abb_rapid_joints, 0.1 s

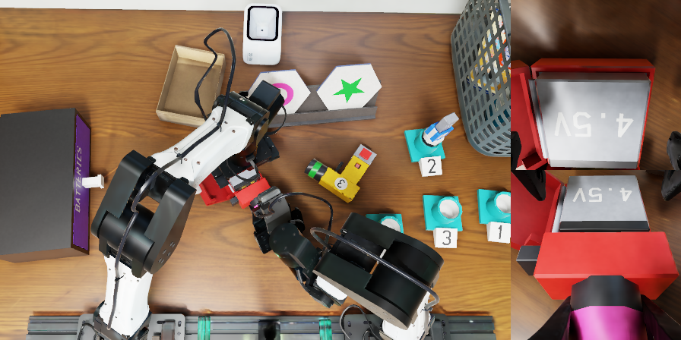R joints 54 113 17 65 21 13, 254 6 13, 75 45 -48, 52 -86 1, 37. L joints -32 120 86 -58 0 -62, 326 47 46, -1 1 -100, 49 -87 -2, 89. Camera 26 34 900, 33 -2 -94, 0 -100 2
T_ROB_R: MoveAbsJ [54.5,113.1,17.3,64.6,20.7,12.7], vmax, fine, tool0;
T_ROB_R: g_MoveTo 37.0;
T_ROB_L: MoveAbsJ [-32.2,119.5,86.5,-57.7,0.2,-62.0], vmax, fine, tool0;
T_ROB_L: g_MoveTo 88.8;

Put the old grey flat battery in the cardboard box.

T_ROB_R: g_MoveTo 0.0;
T_ROB_L: MoveAbsJ [-31.9,120.5,86.0,-57.3,0.2,-61.8], vmax, fine, tool0;
T_ROB_L: g_MoveTo 89.7;
